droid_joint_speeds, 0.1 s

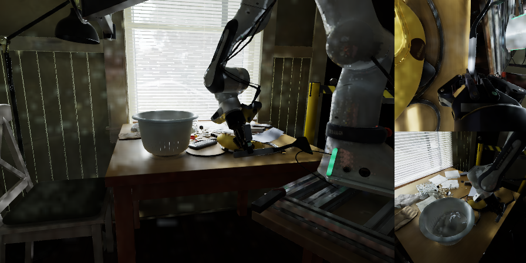R joints 4 27 -5 -132 9 119 -76, 325 17 42, -64 11 -76, -70 34 63, 19. Camera -257 727 322, 76 -61 -22, -62 -78 1

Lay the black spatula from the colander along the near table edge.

[-0.02, -0.03, 0.02, -0.03, -0.03, 0.04, 0.00, 1.00]
